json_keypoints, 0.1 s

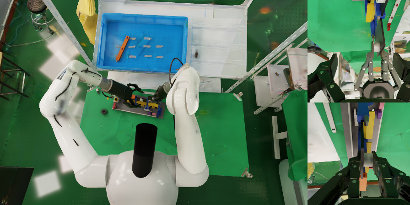R 413 -51 241, 6 34 -94, -98 19 1, 18. L 391 23 289, -10 -69 -71, 99 -16 2, 88. Camera 40 -42 1347, 30 -1 -95, -1 -100 1
{"right": {"points": [406.0, -92.9, 353.5, 432.0, -55.1, 241.0, 394.8, -47.9, 241.2]}, "left": {"points": [402.9, 106.0, 375.2, 444.2, 14.3, 290.3, 337.4, 31.7, 288.6]}}

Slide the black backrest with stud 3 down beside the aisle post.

{"right": {"points": [406.2, -92.9, 345.6, 423.3, -53.3, 233.1, 403.7, -49.5, 233.3]}, "left": {"points": [402.9, 106.1, 375.2, 444.6, 14.2, 290.4, 336.9, 31.9, 288.5]}}
